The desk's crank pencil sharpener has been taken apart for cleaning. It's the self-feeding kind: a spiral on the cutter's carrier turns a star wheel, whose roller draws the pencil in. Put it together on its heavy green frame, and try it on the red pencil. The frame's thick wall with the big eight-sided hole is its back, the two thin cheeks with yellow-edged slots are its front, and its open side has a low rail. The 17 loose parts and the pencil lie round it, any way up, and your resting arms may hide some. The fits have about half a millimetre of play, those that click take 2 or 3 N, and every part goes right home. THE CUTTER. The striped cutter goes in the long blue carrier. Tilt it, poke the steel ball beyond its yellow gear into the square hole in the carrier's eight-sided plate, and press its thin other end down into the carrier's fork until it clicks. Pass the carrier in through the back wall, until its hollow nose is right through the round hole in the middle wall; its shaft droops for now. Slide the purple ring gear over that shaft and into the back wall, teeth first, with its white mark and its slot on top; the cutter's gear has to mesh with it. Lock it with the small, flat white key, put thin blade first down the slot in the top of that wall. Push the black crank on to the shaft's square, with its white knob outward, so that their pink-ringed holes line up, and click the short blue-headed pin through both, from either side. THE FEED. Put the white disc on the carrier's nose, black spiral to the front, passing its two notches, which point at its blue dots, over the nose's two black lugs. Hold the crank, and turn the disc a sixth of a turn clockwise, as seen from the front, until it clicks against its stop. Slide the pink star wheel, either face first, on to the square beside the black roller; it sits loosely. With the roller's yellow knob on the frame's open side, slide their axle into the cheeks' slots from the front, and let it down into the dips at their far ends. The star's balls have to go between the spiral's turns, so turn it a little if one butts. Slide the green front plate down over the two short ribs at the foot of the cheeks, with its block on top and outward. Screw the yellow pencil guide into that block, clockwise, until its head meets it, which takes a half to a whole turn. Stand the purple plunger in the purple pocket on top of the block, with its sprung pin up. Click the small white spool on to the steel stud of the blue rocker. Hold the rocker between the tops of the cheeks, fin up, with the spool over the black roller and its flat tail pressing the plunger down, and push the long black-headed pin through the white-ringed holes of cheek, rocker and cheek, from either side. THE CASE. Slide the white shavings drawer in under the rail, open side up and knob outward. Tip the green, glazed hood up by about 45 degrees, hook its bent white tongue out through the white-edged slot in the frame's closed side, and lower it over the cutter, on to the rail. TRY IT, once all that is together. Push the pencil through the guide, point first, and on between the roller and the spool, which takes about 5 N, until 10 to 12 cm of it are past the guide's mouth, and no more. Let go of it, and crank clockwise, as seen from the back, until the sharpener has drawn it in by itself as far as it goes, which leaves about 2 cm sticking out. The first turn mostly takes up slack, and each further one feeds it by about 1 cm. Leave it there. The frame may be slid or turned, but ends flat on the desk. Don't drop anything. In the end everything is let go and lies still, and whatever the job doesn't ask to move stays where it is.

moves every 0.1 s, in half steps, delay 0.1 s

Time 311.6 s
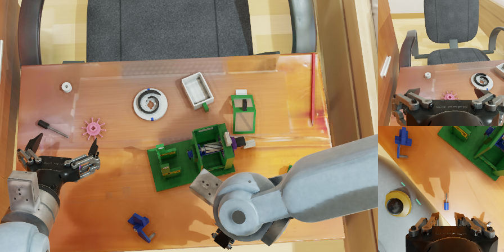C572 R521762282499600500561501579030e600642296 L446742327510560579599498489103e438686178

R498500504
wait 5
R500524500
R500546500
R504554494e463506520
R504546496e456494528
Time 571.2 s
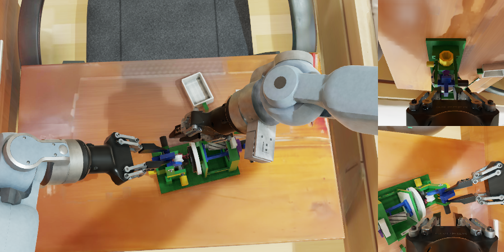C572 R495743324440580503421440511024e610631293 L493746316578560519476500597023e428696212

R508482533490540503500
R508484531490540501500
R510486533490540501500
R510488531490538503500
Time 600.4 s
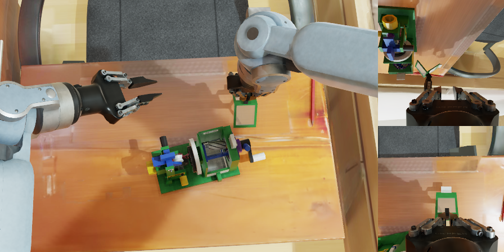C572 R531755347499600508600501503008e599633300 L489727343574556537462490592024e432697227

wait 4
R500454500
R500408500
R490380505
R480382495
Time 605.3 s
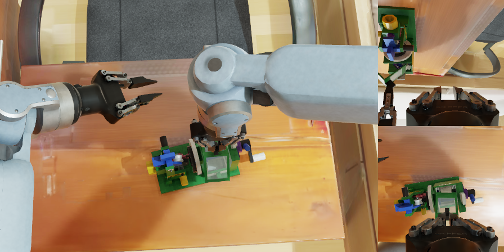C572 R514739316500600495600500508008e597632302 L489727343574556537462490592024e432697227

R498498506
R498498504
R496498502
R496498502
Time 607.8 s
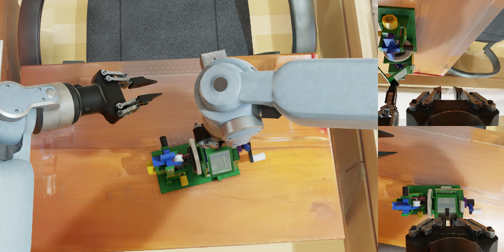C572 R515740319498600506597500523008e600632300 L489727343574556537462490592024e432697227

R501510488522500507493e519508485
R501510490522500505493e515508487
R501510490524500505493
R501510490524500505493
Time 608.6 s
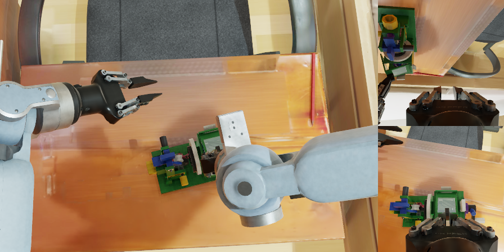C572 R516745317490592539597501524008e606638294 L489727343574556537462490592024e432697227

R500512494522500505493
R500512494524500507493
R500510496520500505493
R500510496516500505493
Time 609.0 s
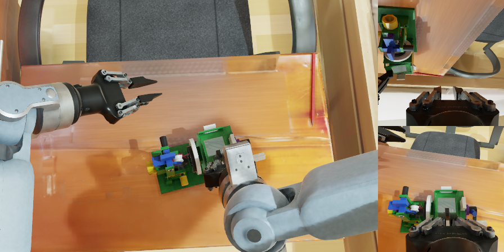C572 R516747316486584553597501524008e606644291 L489727343574556537462490592024e432697227

R500510498516500503493
R500510498516500503493
R500510498514500503493
R500510498514500505493
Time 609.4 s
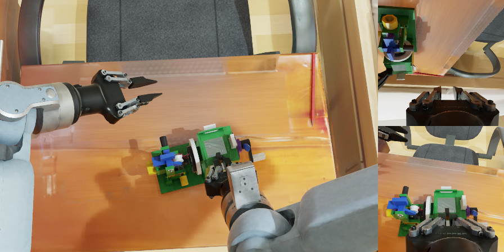C572 R516749316485577562597501523008e604648290 L489727343574556537462490592024e432697227

R500506500508500502493
hold
hold
hold
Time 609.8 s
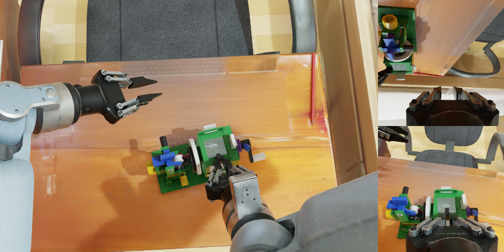C572 R516749316484574566597501523008e604650289 L489727343574556537462490592024e432697227

R498502500500498500514
R498502500500498500513
R500502500500498500511
hold
hold
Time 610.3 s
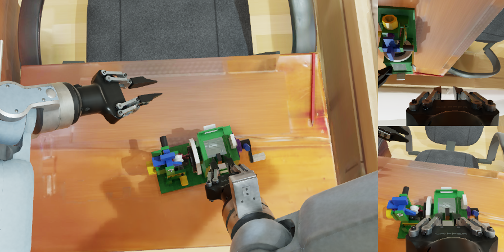C572 R516749316483574566597501524019e604650289 L489727343574556537462490592024e432697227

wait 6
R505486486
R507474474
R505460474500494498500
R507454482502490494500
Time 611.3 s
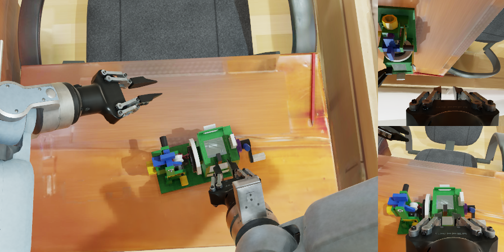C572 R517747313483574565597500525020e606648289 L489727343574556537462490592024e432697227

R516458507503480486500
R517466521503472480500e534448498
R524464537503470478500e536440496
R520466533503470480500
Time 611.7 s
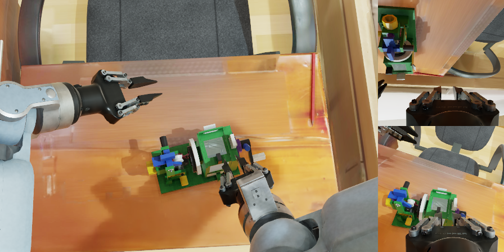C572 R522741314482576563591488540020e611640289 L489727343574556537462490592024e432697227

R520464537505470480500
R520468533503470478500
R522468535503470478500
R522470535503468480500
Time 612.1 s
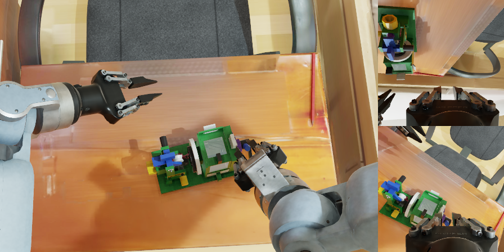C572 R527735320481578560577474559020e616627289 L489727343574556537462490592024e432697227

R524474535503468478500
R524476535505470478500
R522480537505470478500e508454494
R526486537503470478500e504452498
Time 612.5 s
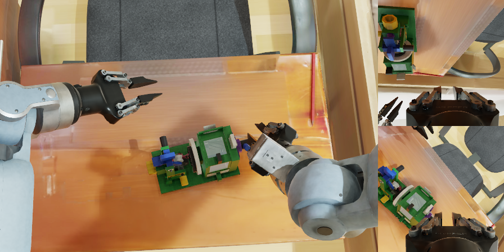C572 R532732325480581556556462574020e618615288 L489727343574556537462490592024e432697227

R526488539505470478500
R526490539505470476500
R524492535503470476500
R524492539503470478500e462432528
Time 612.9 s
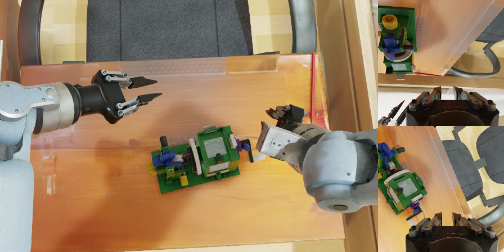C572 R537731331482583553531454583020e617606289 L489727343574556537462490592024e432697227

R526494539503470478500e452428531
R524492541505468476500
R524494537505468476500
R524496535503468476500
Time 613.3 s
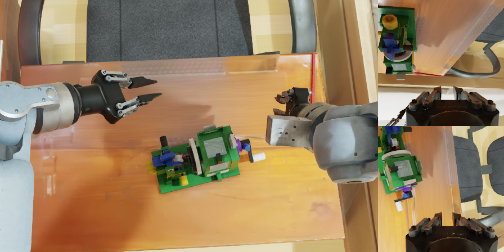C572 R543730337484585550504450586020e609594294 L489727343574556537462490592024e432697227

R526496537503468478500e438442527
R524494539503468478500e432444526
R526494537503468476500
R524496537505468476500
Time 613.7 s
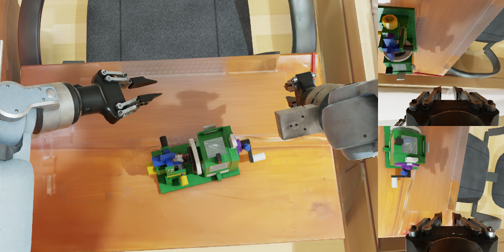C572 R548730343487587548476450584020e599584298 L489727343574556537462490592024e432697227

R524498535503468478500
R522500533503468478500
R524502537503468476500
R522508533501468476500
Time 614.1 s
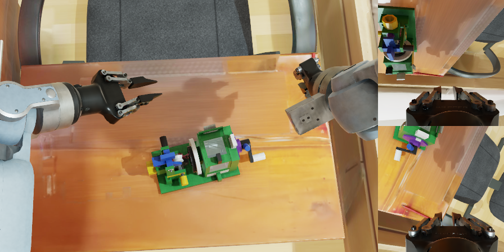C572 R554731349491588547450455574020e589579301 L489727343574556537462490592024e432697227

R522512535503470478500
R522516535503470478500
R522530529501468476500
R522538531501468476500
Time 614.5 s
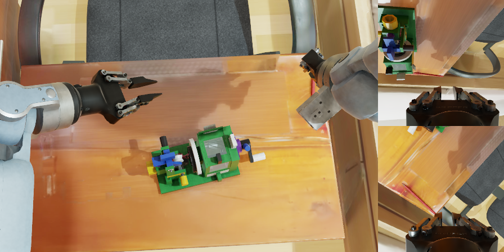C572 R559734356495588547428464560020e579579305 L489727343574556537462490592024e432697227

R522552529501468476500e483548523
R522560531501468478500e497560520
R520564531501470480500
R520564531501470478500
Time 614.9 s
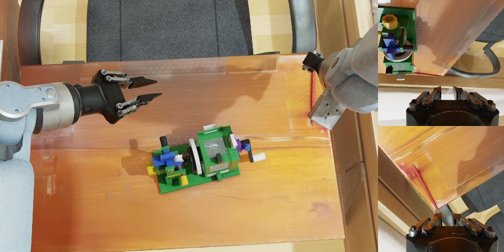C572 R565744362499588548412477541020e574588310 L489727343574556537462490592024e432697227

R511542521501480486500e506544508
R511538519501482488500e522542503
R511538523503482488500
R507542518501482488500
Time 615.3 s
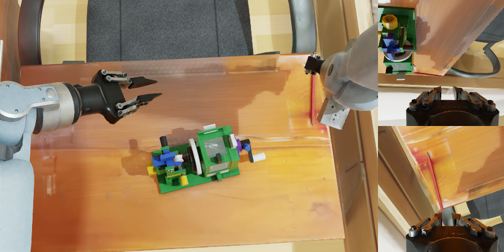C572 R569753366502588548404488526020e573597312 L489727343574556537462490592024e432697227

R501524512500488492500e510528501
R501520510500490494500e520524499
R499520510500492496500
R500522508500490494500
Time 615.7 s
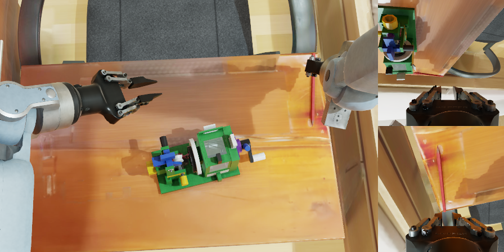C572 R571758369504587549402494519020e574603313 L489727343574556537462490592024e432697227

R498518508500490494500
R498516508500492496500e514520499
R498514508500494496500e520518497
R500514506500496496500
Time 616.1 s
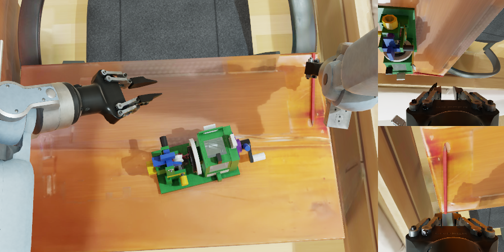C572 R572762370505587550401498512020e574608313 L489727343574556537462490592024e432697227

R496514504498492496500
R494510504498494498500
R494504504e510506499
R490502499e512504497
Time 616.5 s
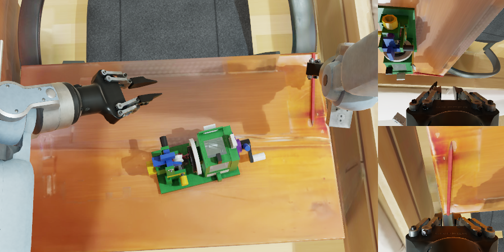C572 R573764371506587550400501509020e574610313 L489727343574556537462490592024e432697227

R492502498
R492502498
R492502498
R494502498
R494502500
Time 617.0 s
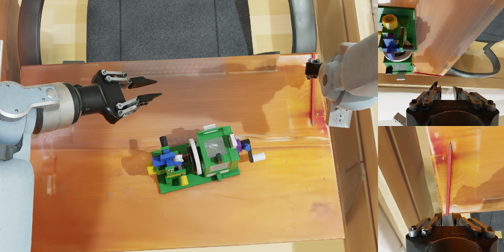C572 R573764371505587550400501509020e576610313 L489727343574556537462490592024e432697227

hold
hold
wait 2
R499520512
R501540522
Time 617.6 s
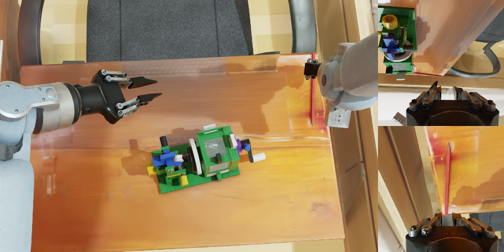C572 R572765372505587549400501509020e576611313 L489727343574556537462490592024e432697227

R503544524
R503536524e510546495
R501522520e516532493
R505514512
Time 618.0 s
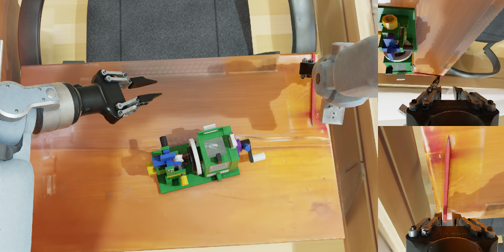C572 R572773375505587549400501508020e575619313 L489727343574556537462490592024e432697227

R508506506502502500480
R506502502502502500480
R504502498500500500488
R504502498500500500494
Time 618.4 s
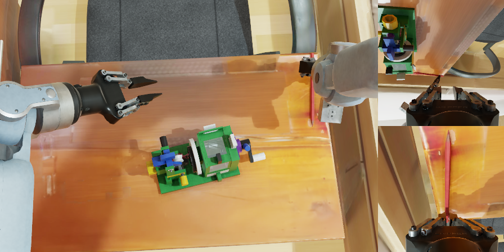C572 R572774377505586550400500509007e576622312 L489727343574556537462490592024e432697227

R504500498500500500494
R504500498500502500494
R504484498
R502466498
R502452502
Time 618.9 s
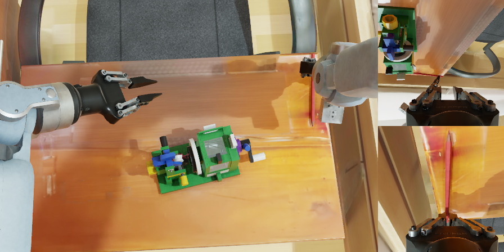C572 R572772376505587550400500509007e577620312 L489727343574556537462490592024e432697227

R502452502
R502472500e520476495
R500490500e516494495
R498500496
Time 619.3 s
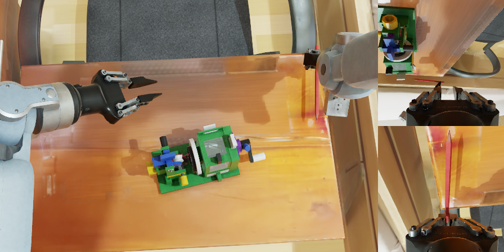C572 R573765377505586550400501509007e579613312 L489727343574556537462490592024e432697227

R496502496
hold
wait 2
R500454498
R500406500
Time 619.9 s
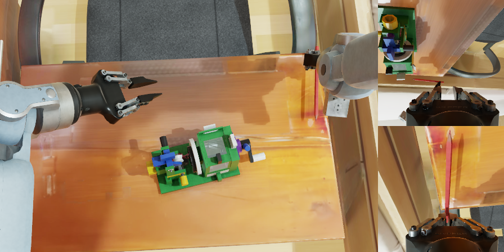C572 R572764376505587550400500509007e580611311 L489727343574556537462490592024e432697227

R496378500502496500494
R491382485500494500494
R480424457500488498494e527424475
R471456444500480496494e521452479
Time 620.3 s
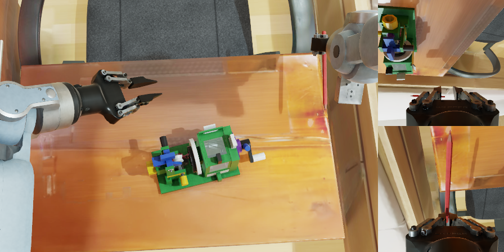C572 R571743375504586551400501506007e583593309 L489727343574556537462490592024e432697227

R464480428498480498494
R463484436500478498494
R466494432500478496494
R464500430500478496494
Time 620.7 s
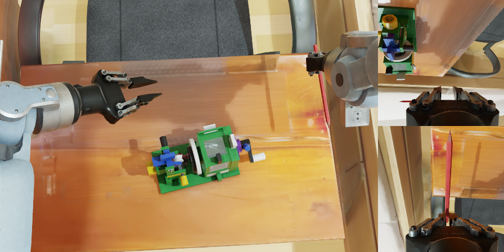C572 R565738363498586551401504491007e585586306 L489727343574556537462490592024e432697227

R475500453500486498494
R474500455500484498494e500496498
R467496450502478496494e500498500
R462500434500478498494
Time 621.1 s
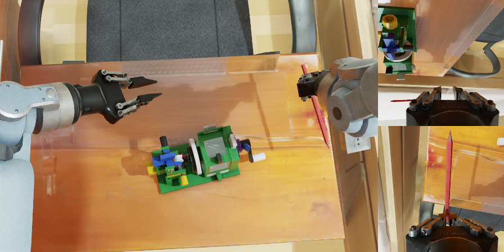C572 R558738352493586551403506477007e582585307 L489727343574556537462490592024e432697227

R474500457500486498494
R470500458502484496494
R461498454504478496494e500508502
R452502435502476496494e510514503
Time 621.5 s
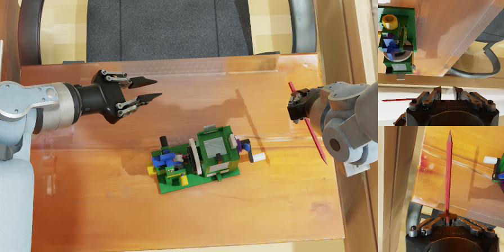C572 R552738343488585552407509464007e580585307 L489727343574556537462490592024e432697227

R470502458500488500494
R462500460500484500494
R456498458504478496494
R447502441504474496494e506526504
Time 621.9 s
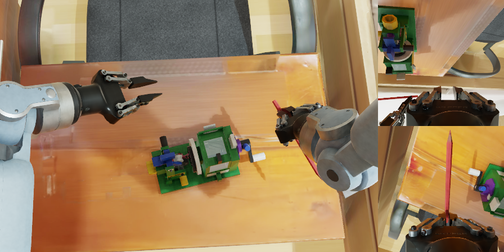C572 R544738334483584551413512452007e580587308 L489727343574556537462490592024e432697227

R470504460500484498494e544526494
R468502466500488498494
R450498465506480496494
R439500449506474498494e498532508
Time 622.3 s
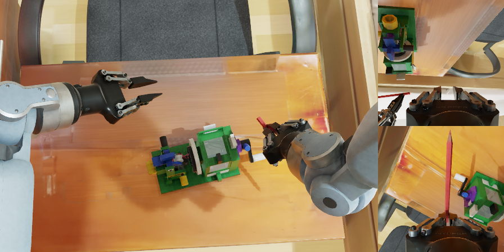C572 R536738327479583551421516441007e580591309 L489727343574556537462490592024e432697227

R441502451504474496494e516540505
R440502455506478496494
R434498460506476498494
R434500456506474498494e485534509
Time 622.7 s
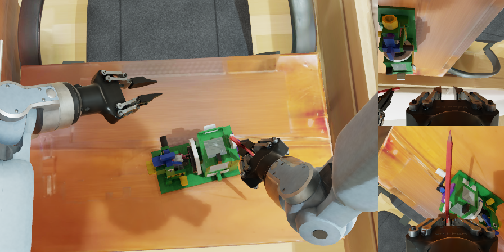C572 R526738319473582551432521430007e578597311 L489727343574556537462490592024e432697227

R436500464508474496494e496540506
R438502463506478496494
R432500468508476496494
R428500470508474496494e484540505
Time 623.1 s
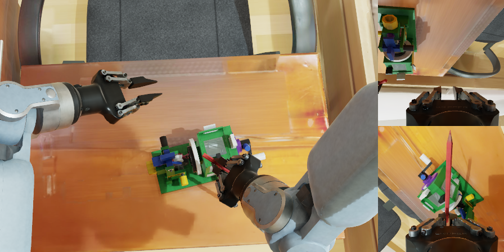C572 R512738311465580550448528419007e572604313 L489727343574556537462490592024e432697227

R431500472508476496494e504546502
R433500482510480499494
R427500486510478499494
R425500488512476499494e488542501
